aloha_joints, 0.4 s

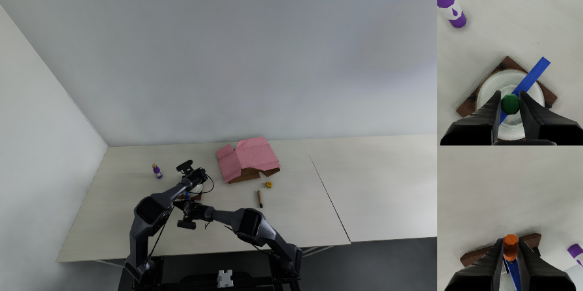R joints 68 128 -90 -28 33 -84, 281 150 50, 44 26 -86, 11 93 34, 15. L joints -38 115 -83 38 58 -91, 408 142 117, 43 31 -85, 56 -83 -1, 21. Camera -76 10 987, 64 -4 -77, -4 -100 2
[-0.666, 2.011, -1.442, 0.664, 1.006, -1.590, 0.21, 1.183, 2.234, -1.576, -0.486, 0.583, -1.470, 0.16]

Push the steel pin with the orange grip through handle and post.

[-0.677, 2.011, -1.444, 0.672, 0.993, -1.575, 0.17, 1.151, 2.256, -1.618, -0.464, 0.588, -1.515, 0.00]
